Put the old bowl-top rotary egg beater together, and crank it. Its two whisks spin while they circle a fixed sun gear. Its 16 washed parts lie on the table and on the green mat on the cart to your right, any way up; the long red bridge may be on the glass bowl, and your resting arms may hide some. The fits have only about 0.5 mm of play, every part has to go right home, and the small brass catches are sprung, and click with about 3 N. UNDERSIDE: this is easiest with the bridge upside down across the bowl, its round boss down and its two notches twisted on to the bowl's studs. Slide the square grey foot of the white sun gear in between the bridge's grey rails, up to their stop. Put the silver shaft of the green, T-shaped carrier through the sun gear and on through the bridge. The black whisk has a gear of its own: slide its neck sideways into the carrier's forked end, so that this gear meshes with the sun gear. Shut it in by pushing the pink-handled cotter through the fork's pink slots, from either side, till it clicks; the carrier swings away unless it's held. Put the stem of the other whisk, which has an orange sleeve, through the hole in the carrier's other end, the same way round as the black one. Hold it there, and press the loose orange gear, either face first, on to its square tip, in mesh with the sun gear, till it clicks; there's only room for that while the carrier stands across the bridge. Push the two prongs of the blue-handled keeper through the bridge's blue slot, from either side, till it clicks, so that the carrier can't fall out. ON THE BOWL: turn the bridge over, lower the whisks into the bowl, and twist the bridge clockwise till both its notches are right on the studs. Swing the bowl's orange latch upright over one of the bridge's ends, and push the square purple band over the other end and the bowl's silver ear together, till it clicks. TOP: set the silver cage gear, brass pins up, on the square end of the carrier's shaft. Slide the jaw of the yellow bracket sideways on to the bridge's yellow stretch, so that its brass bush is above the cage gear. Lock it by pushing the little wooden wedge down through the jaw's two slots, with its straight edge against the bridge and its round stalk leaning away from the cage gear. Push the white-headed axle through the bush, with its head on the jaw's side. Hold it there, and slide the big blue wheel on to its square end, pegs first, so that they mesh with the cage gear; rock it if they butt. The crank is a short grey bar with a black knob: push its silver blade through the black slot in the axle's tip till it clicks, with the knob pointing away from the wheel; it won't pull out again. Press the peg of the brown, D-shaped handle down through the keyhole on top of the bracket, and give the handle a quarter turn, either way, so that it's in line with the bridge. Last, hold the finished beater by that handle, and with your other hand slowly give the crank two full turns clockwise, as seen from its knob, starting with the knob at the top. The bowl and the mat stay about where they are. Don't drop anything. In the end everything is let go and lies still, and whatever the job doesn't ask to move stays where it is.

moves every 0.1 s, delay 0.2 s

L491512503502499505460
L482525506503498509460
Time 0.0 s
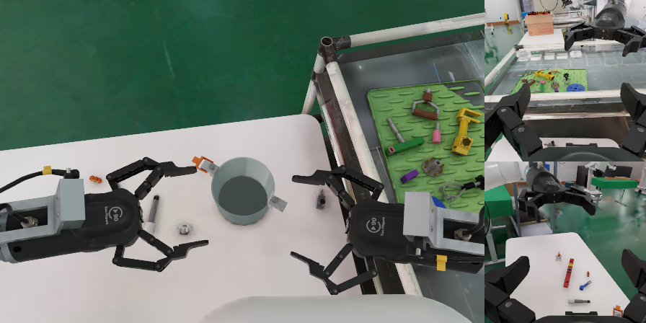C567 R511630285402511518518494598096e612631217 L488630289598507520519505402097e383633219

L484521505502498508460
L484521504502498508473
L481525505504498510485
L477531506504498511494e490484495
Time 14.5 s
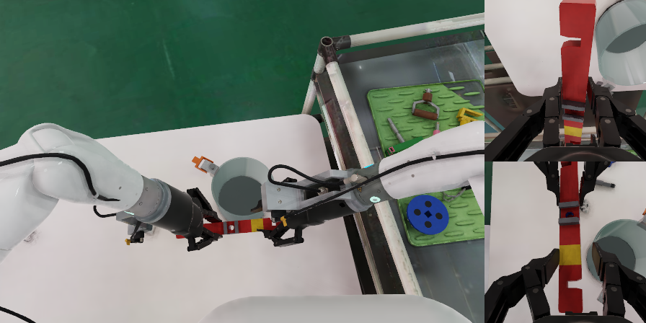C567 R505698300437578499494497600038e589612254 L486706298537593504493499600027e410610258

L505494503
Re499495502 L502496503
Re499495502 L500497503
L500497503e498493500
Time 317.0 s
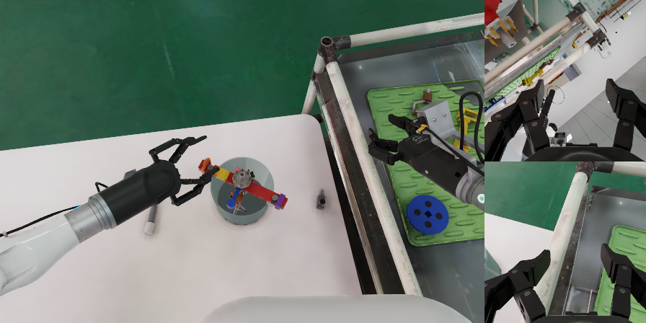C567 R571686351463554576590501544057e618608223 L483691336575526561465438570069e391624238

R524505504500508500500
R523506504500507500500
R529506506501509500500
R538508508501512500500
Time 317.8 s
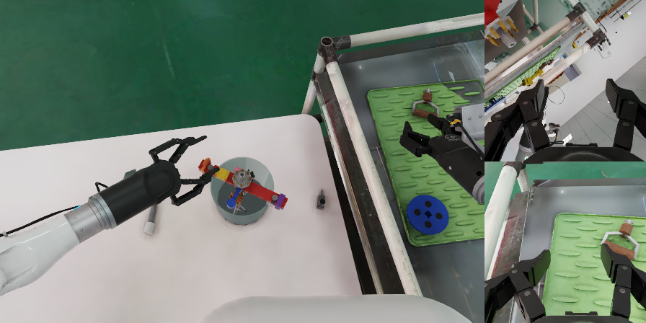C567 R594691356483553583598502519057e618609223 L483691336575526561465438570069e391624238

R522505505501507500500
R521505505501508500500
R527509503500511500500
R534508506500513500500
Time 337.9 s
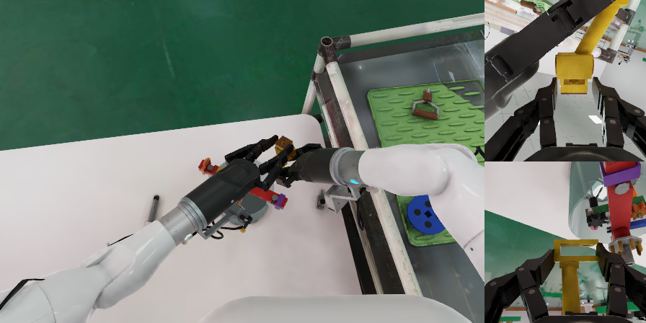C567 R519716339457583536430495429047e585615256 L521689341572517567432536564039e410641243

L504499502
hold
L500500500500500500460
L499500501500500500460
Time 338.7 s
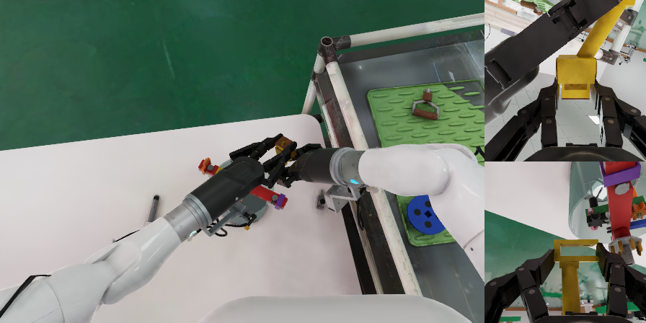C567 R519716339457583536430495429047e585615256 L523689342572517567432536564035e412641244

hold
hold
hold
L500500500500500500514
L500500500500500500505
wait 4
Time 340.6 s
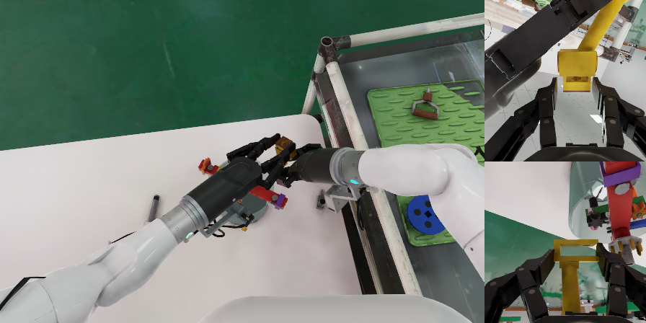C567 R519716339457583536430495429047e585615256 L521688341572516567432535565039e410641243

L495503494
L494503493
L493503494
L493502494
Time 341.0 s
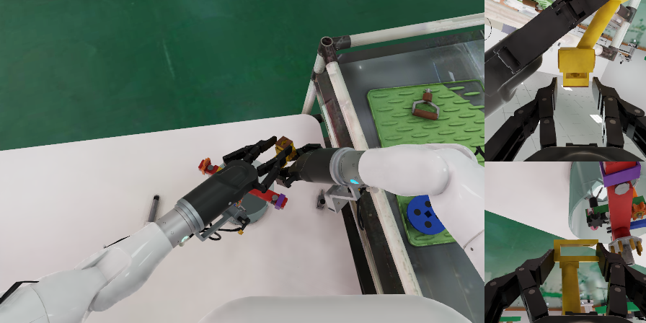C567 R519716339457583536430495429047e585615256 L519688339572516567432535565039e407640241

L495502496
L498502498
L499502498
L500502498
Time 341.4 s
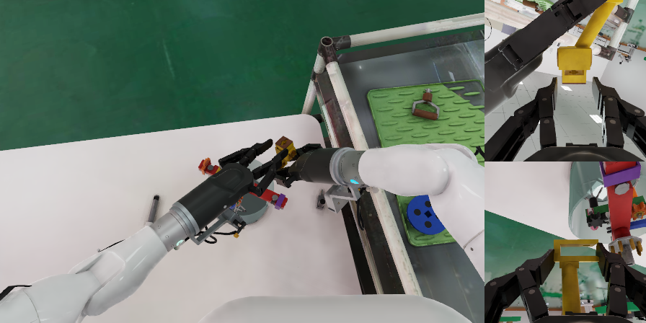C567 R519716339457583536430495429047e585615256 L517687338572516567432535565039e405640240

L499503498
L499503499
L499503499
L500502499
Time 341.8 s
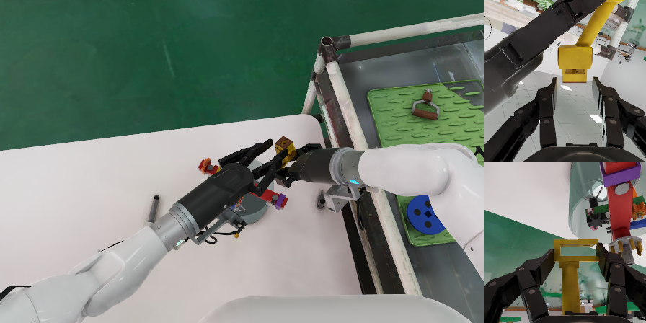C567 R519716339457583536430495429047e585615256 L517687338572516567432535565039e405640240

L500502499
hold
hold
hold
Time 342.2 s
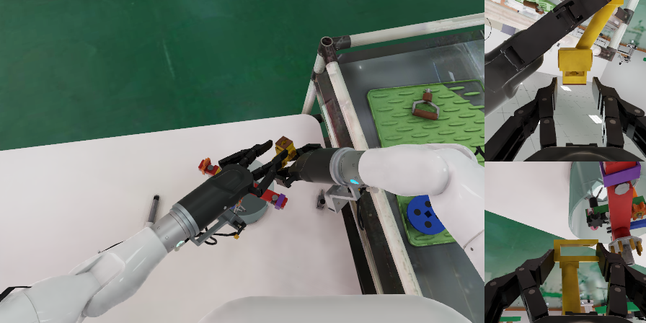C567 R519716339457583536430495429047e585615256 L517688337572516567432536564039e405640240

R502500502 L493499494
R503500503 L488498489
R503500503 L486498489500500501500
R500499502 L488496492
L496498499
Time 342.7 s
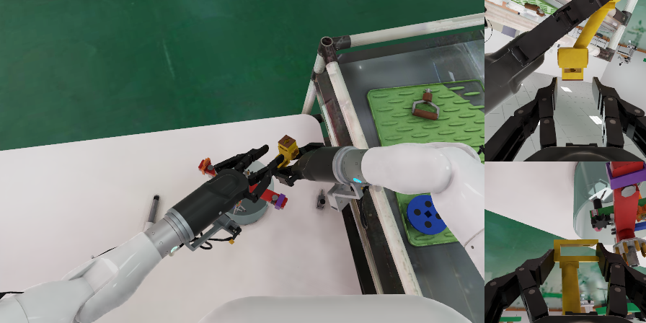C567 R520717340458583537430496429047e585615256 L514688334572517567432535565039e402640238

R498499500 L503501503
R497499500 L507500505
R497499500 L507499505
R498499500 L507499506
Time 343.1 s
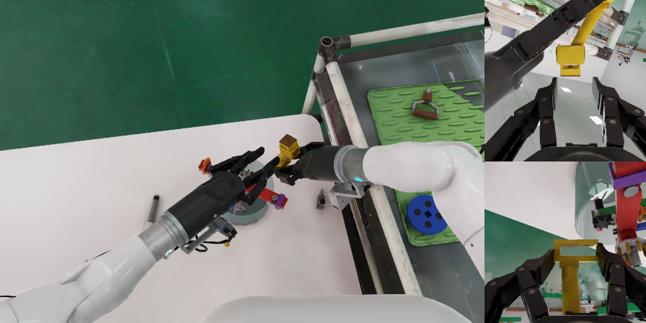C567 R521717340458583536430495429047e585615256 L513688333572518567432535564039e401640237

L507498507
L505497506
L503497503
L502497501
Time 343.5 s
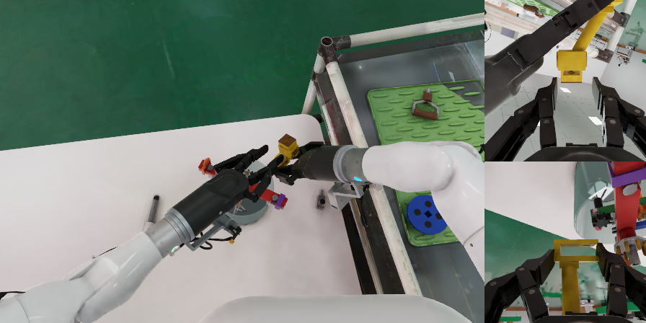C567 R520716340457583536430495429047e585615256 L515689335572518567432535564039e403640238

L502496501
L502497501
L501497501
L501497501
L501498501
hold
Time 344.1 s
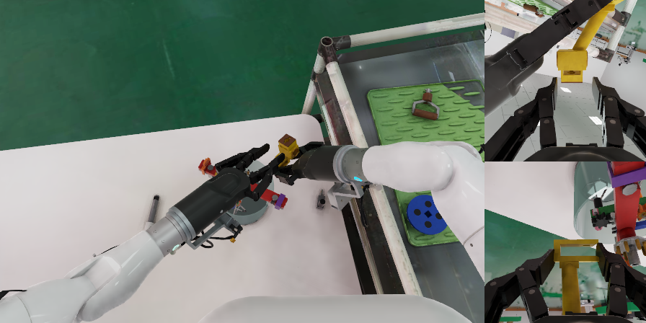C567 R520716340457583536430495429047e585615256 L516689336572518567432535564039e403640239

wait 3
L503499502
L506499504
L508501506
L508501508
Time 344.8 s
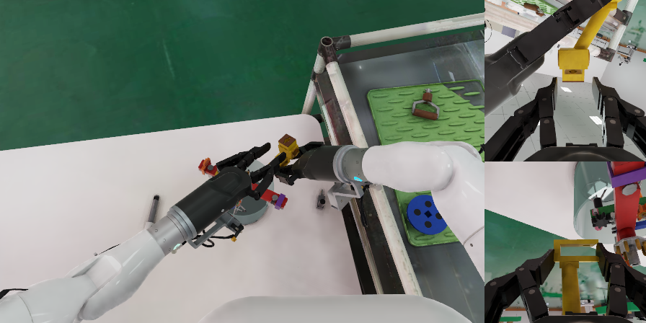C567 R520716340457583536430495429047e585615256 L517688336572517567432535565039e404640239

L507501507
L505501503
L504503502
L504503503
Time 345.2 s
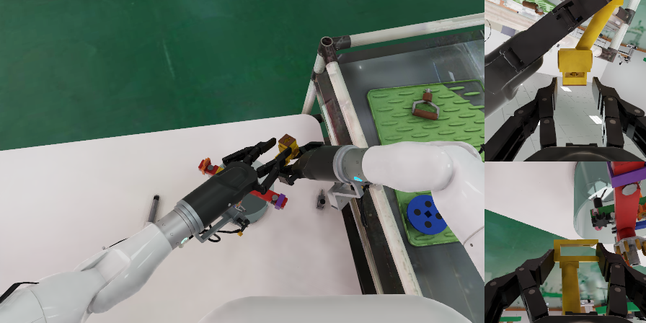C567 R520716340457583536430495429047e585615256 L520688339572517567432535565039e407641241

L505502504
L506501505
L504501503
L502501501
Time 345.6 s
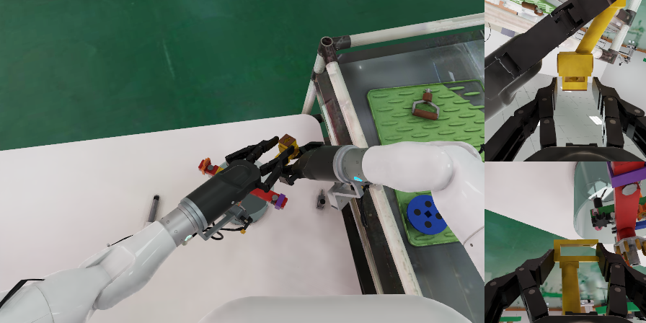C567 R520716340457583536430495429047e585615256 L521689341572517567432535564039e409641242

L500501500500500501460
L500500500500500501460
L500500500499500500465
L499500500500500500465
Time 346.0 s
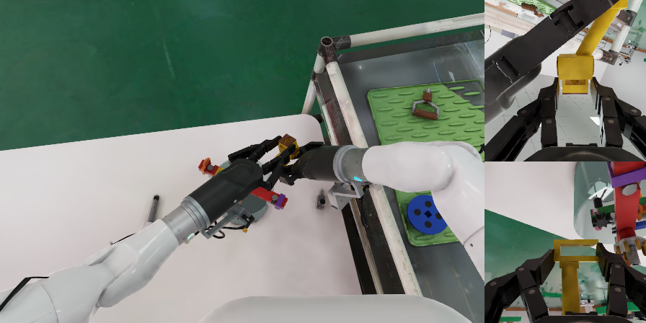C567 R520716340457583536430495429047e585615256 L522689341572518567432534565035e410641243

L499500500500500500465
hold
hold
hold
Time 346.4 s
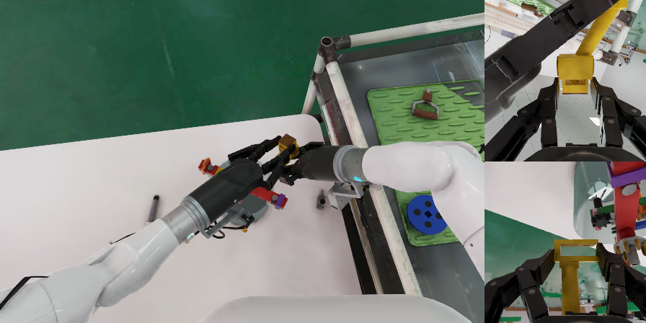C567 R520716340457583536430495429046e585615256 L522689341572518567432535564035e410641243

hold
L500500500500500500514
L500500500500500500505
hold
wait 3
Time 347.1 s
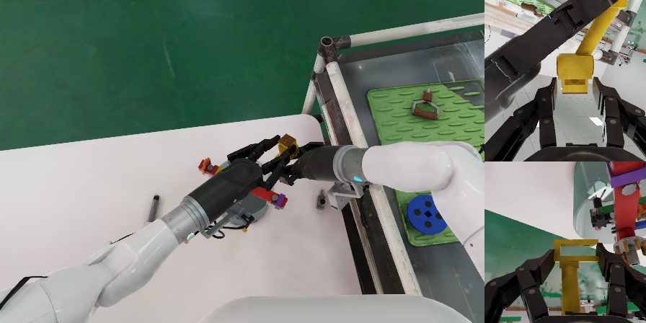C567 R520716340457583536430495429046e585615256 L522689341572518567432535564040e409641243

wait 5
L495499496
L492499493
L489500493
L493501496
L494501497
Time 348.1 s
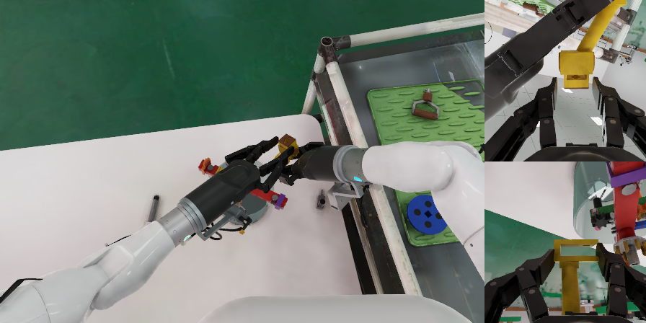C567 R520716340457583536430495429046e585615256 L520688339573518567432534565040e408640242

L494501496
L493502495
L493501495499500499500
L493500495
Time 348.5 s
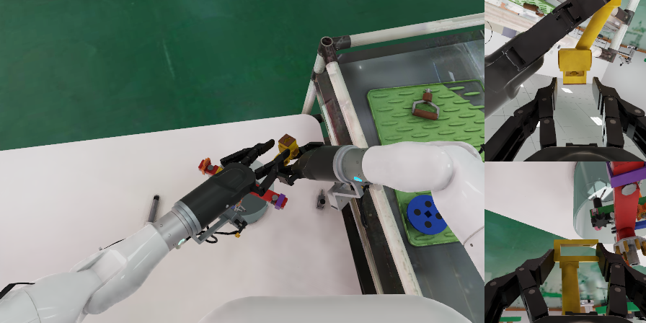C567 R520716340457583536430495429046e585615256 L518688337572518567432534565040e405640241

L495501496
L498500499
hold
hold
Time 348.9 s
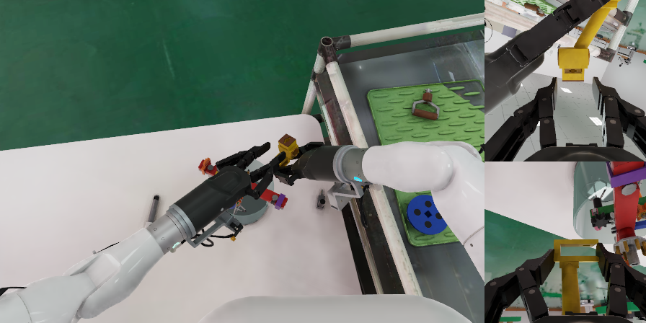C567 R520716340457583536430495429046e585615256 L516688336573518566432535565040e403639239

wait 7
R498501498500499498490 L499500499506501505500
R496501497 L499500499512503510500
R495499499 L499499500514503512500
R498498501 L498499501514503513500
L499499500513503512500
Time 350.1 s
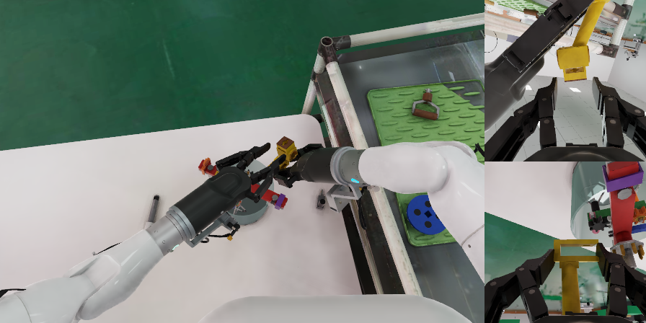C567 R519717339458584535430496428046e585614256 L516688335573517566431521570040e403640239

L499500499514503512500
R501499502 L499500499514503512500
R501499502 L498501499513503512500
L498499500514503512500
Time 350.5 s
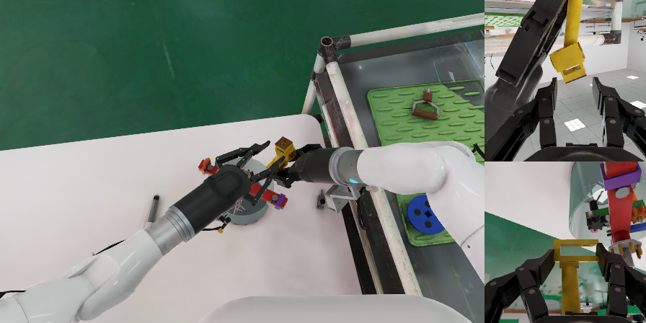C567 R519717339458584535431496428046e584614256 L516688335573517567433493574040e403641237

L498499500514503512500
L499500500514503512500
L498500500514503513500
L498500499513503513500
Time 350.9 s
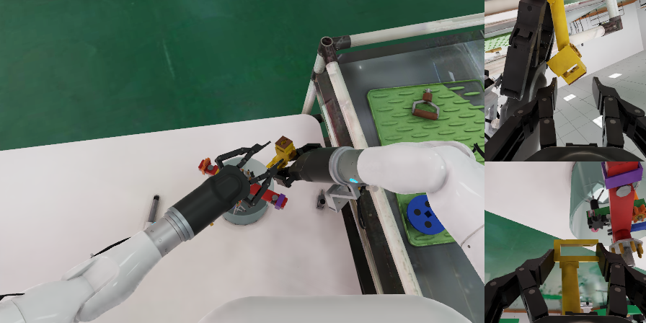C567 R519717339458584536431496428046e584614256 L515688335573517567441466573040e402642236

L498499499513503512500
L498499500514503512500
L498500500514503512500
L498500500514503512500
